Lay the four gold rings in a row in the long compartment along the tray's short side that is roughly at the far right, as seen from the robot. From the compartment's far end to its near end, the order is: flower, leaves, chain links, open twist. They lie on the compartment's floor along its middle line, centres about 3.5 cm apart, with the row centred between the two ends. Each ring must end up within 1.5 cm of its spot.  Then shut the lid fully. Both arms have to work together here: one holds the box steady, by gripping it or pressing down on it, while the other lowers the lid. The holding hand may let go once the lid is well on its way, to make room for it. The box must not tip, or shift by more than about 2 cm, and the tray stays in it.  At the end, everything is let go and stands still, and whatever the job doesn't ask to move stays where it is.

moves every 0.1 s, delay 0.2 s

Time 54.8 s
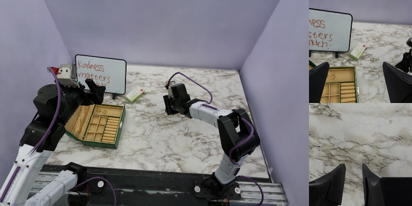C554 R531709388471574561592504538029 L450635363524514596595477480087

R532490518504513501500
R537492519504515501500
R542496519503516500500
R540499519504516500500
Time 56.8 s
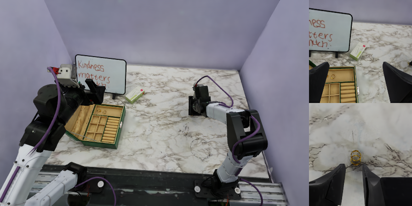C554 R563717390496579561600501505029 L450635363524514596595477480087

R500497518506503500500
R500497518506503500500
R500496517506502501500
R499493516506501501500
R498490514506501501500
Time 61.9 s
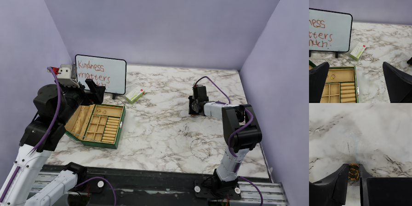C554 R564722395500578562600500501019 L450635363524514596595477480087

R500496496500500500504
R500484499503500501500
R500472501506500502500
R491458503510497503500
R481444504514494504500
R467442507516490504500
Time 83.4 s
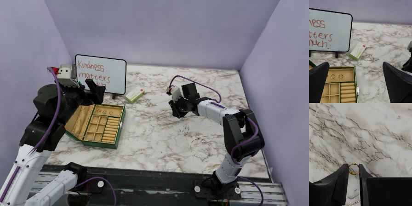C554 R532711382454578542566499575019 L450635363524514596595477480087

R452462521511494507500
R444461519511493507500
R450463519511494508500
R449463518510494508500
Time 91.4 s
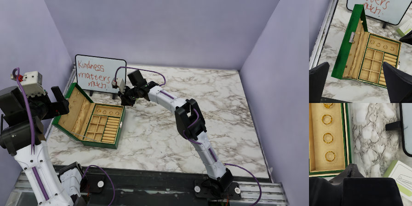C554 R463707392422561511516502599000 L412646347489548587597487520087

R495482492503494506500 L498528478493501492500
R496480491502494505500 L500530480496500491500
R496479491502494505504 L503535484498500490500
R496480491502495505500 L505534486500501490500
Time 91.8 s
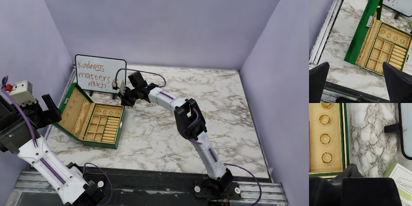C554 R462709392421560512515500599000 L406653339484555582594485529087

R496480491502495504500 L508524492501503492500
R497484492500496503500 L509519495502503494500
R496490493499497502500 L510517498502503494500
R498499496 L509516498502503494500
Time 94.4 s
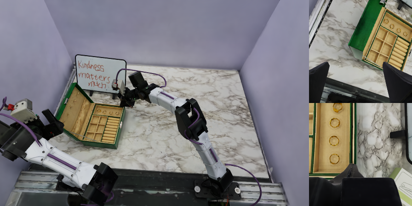C554 R461707390418557507509501600000 L407667335489557581591473531087

R501506499 L491519526499497502500
R501507499 L485517527500494502500
R502508499 L481510523501492504500
R503509499 L480505518501491504500
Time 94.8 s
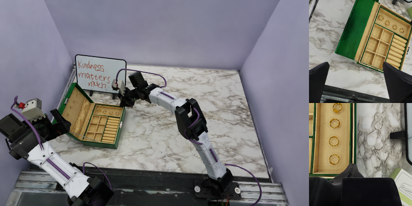C554 R461707390417556507509501600000 L410674341497558581593471524087

R503509499 L481499512501491504500
R503509498 L484497508501492504500
R504509498 L487497505501494503500
R504509498 L489498504501495503500
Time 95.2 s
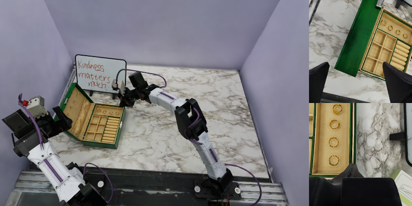C554 R461707390417555507508500600000 L408676345493558581592472528087

R504509498 L491498503500496502460
R504509498499501497500 L491499503500496502460
R504509498498501497500 L493499502500497502466
R505509498498501497500 L495499502500498502492
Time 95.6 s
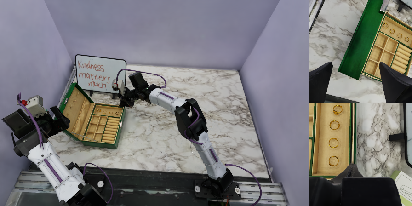C554 R460707390416555507508500600000 L407676345490557581591473530049

R504509498498501497500 L497499501
R504509498498501497500
R504509498498501497500
R504508498498501497500
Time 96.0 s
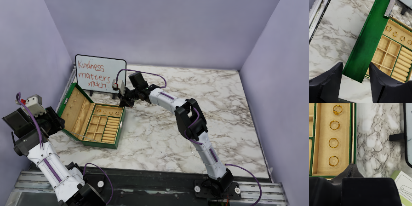C554 R460707390416555507508500600000 L405676346488557581591474532042

R504508498498501497500 L504498499500503502500
R504508498499501497500 L508497499499505503500
R504508498498501497500 L514494498497510507500
R504508498498501497500 L519492496496514511500
R504507497498500498500 L523489494494517514500
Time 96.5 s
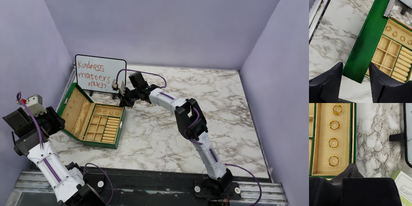C554 R460707390416554507508500600000 L406676346489558581592476530042

R503507498 L526487493493518516500
R503506498 L527487492491518518495
R503506498 L525488491491517519495
R503506498 L522491490489515520495
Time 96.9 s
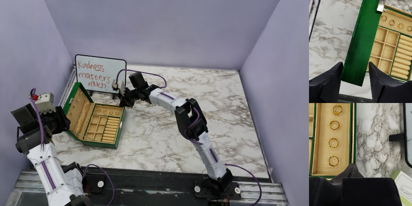C554 R460707390416554507508499600000 L415675346497562579599489512041

R503506498 L518493488489513521500
R503506498 L516496489491513522500
R503506498 L513498489493513523500
R503506498 L511499491495513523500
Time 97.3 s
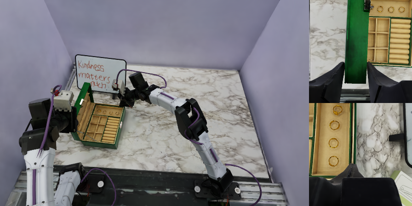C554 R460707390416554507508499600000 L425673345503567574599507490036

R503506498 L511499493496513523500
R503506498 L510499495496513523505
R503506498 L509501497496513524505
R503506498 L508502498495512524507
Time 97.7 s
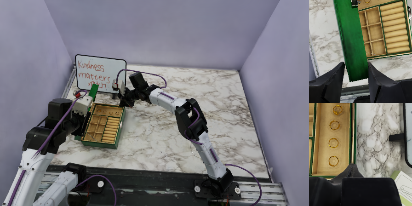C554 R460707390416554507508499600000 L434674343505570571591525468037

R503506498 L507502498495512524500
R503506498 L506502499497510523505
R503506498 L506502499499508522500
R503506498 L506502499501507521500
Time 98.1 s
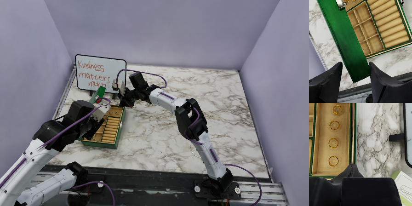C554 R460707390416554507508499600000 L441678342503575566577540450044

R503506498 L506504499503506520500
R502498499500500499500 L502505500503503518500
R501490499501500500500 L499506500503502516500
R508478504502500501514 L496506501503500514500
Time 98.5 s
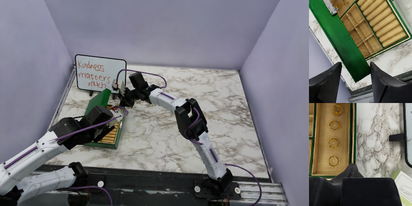C554 R460707390416554507508499600000 L448681342499576565561552440046

R515465508503500502510 L495504501503500513500
R519458511503501503508 L495503501503500512500
R526453519504501504517 L495503502503500511505
R532447527505501506518 L496504502503501511505
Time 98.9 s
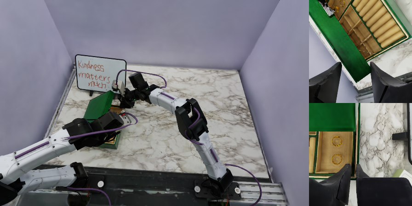C554 R463707388418557505507501600010 L450684341494576565553558438046

R535441532507500508513 L496504502502501511500
R522438527509499510512 L494502501502500509500
R515429524511497513511 L496505501503501511500
R500428517512495515508 L494502501503500510500
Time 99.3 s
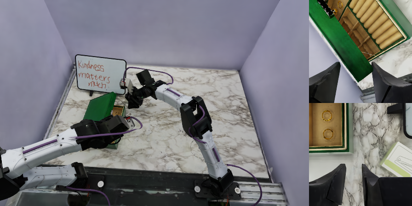C554 R477709394423564506513507599030 L452687341491575565547561436051

R491429512513494516500 L493501502503500509500
R497425518513495516500 L495503502503501511500
R496426520514496516500 L494500503504500509500
R493426519514496516500 L493500503504500509500
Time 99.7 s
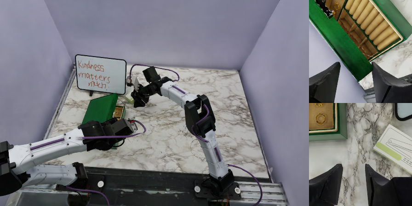C554 R481708394424565504512508599039 L453689341490575565542563435051

R490426520515496517500 L491497503504498506500
R486426519515496517500 L490494503504498505500
R484427517515496517500 L489494503504498505500
R484427518515496517500 L489494503504498505500
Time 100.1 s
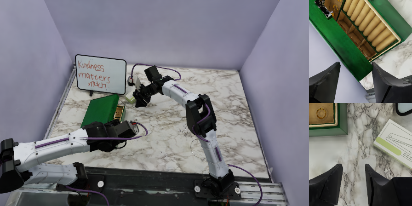C554 R483707394424565503512509599039 L455690341489575565539564434051

R489431519515497516500 L494500502505500509500
R496443518512498513500 L499507502505502513500
R499465513508499509500 L503515500504505515500
R499487509504499504500 L506521500502505515500
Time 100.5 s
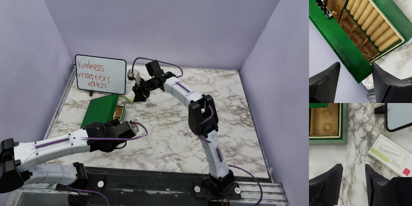C554 R481691397418556507509500600039 L454690342485571569535569436051

R497501505 L506520501502505513500
R495503503 L507517502502505511500
R495505503 L505513502502504509500
R496506502 L503510502502503508505
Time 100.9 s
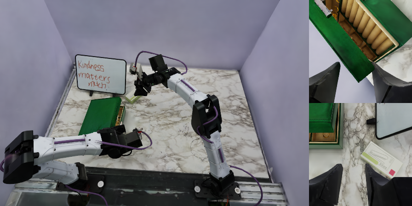C554 R482687399416553509509497600039 L456697341479568570520574435051

R496506503 L502507502502503507505
R497507503 L502507501501503507500
R497507503 L501507500501503506500
R498508503 L501507500500502507500
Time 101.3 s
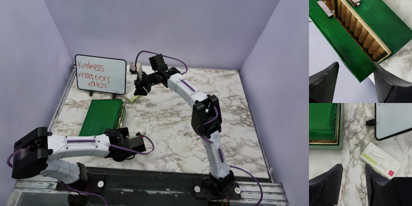C554 R482686399416553509508497600039 L457701341477565572513576436056

R499510502 L501508500500502508500
R499508501 L501506500500501507500
R500505500 L500503500500501505500
hold
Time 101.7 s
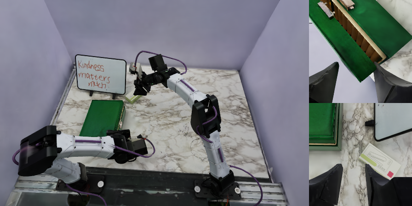C554 R481688400416553509508497600039 L458703342474563573507577436056

L498498500
L498498500
L498498500
L498498500
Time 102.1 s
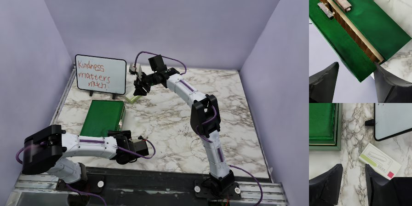C554 R481688400415553509508497600039 L458704342473563573507577436056

L498498500
L499498500
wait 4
L501498497
L502497494
L504497489
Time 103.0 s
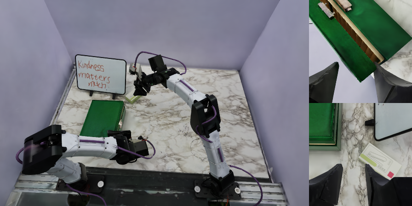C554 R481688400416553509508497600039 L458703342473562574506577437056

R500498500 L507497485
R500498500 L509495482
R500498500 L510494481499498498500
R500498500 L509484479499497497510
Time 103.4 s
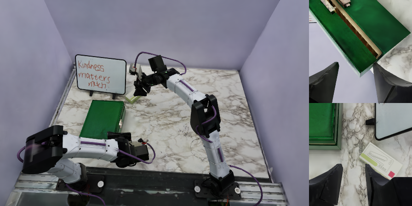C554 R481689400416553509508497600039 L459702338473560575502578438056

R500498500 L507475478498496498510
R500498500 L504467481497496498513
R500498500 L500465485497495499507
R500498500 L495473488496495500507
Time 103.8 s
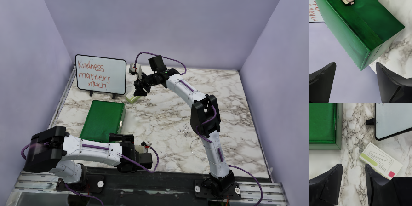C554 R481689400416553509508497600039 L463695334476559577503580440067

R500498500 L493480489495496500500
R500498500 L494490490495497500500
R500498500 L495495491495497498500
R500498500 L497499492495497497500
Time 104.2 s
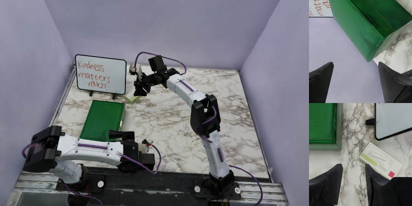C554 R481689400416553509508497600039 L463687332473558577502580440073

R500498500 L499501493495497496500
R501498500 L500502493495497496500
R500498500 L501502493495498496500
R500498500 L501502494495498496500
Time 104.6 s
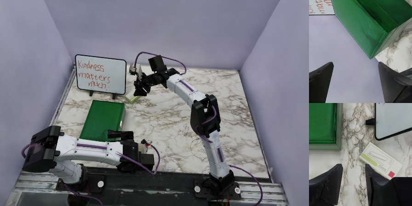C554 R481689400416553509508497600039 L462687332472558577502580440073

L500503495496498497500
R501498500 L500503496497499499500
R501498501 L500502498
R501498500 L500501499
